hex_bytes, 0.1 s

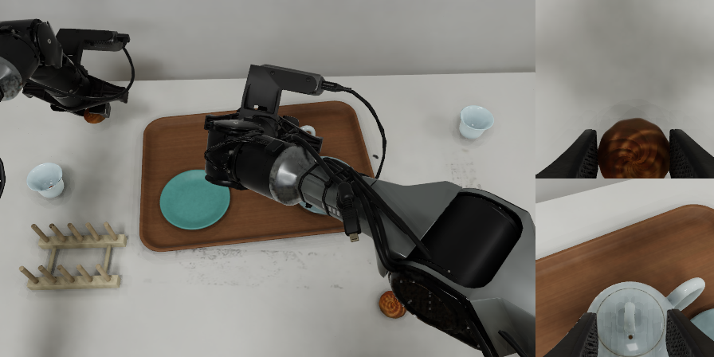R -1 553 466, 19 67 72, 96 1 -27, 37. L -313 613 560, 3 94 34, 100 0 -9, 38. Camera 672, -1 83 56, 100 2 0

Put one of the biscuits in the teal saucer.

7B18777AD81379A7D87107AF8647E67F07FD830AAB
